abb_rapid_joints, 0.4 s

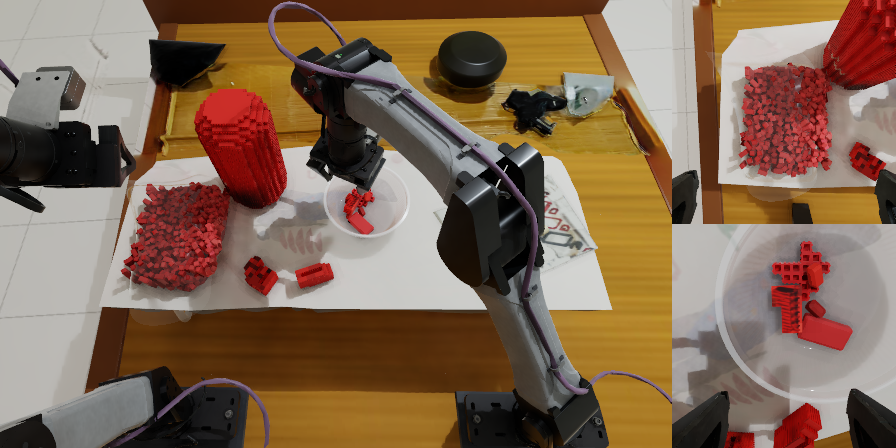R joints 37 138 134 -86 -1 64, 369 9 121, -1 2 -100, -44 -90 -1, 60. L joints 14 75 91 -78 6 11, 277 327 308, 47 1 -88, 2 -100 0, 90. Camera -1 0 700, 44 4 -89, 2 -100 -4
T_ROB_R: MoveAbsJ [37.3,137.7,133.7,-85.6,-0.8,63.6], vmax, fine, tool0;
T_ROB_R: g_MoveTo 60.1;
T_ROB_L: MoveAbsJ [13.7,74.6,90.5,-78.3,5.9,10.9], vmax, fine, tool0;
T_ROB_L: g_MoveTo 89.6;

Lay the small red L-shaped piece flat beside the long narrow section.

T_ROB_R: MoveAbsJ [35.9,131.0,116.3,-70.4,-2.3,62.3], vmax, fine, tool0;
T_ROB_R: g_MoveTo 45.6;
